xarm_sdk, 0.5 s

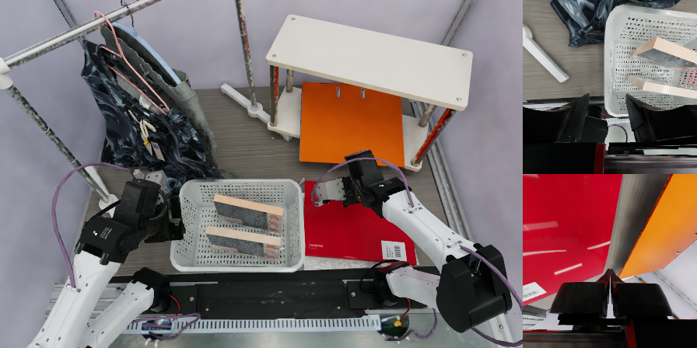R 285 -268 103, 55 1 -84, 83 11 55, 0. L 143 256 169, 55 -9 -83, -1 -99 11, 71. Camera -175 4 961, 51 2 -86, -2 -100 -3
right.set_servo_cartesian([285.0, -268.1, 102.9, 146.9, 2.8, 95.6])
right.set_gripper_position(0)
left.set_servo_cartesian([142.6, 256.1, 169.5, 172.7, -33.5, 3.6])
left.set_gripper_position(695)

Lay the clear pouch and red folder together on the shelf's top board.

right.set_servo_cartesian([332.2, -282.3, 60.2, 147.6, 8.0, 101.5])
left.set_servo_cartesian([142.3, 256.2, 169.2, 172.7, -33.4, 3.6])
left.set_gripper_position(701)
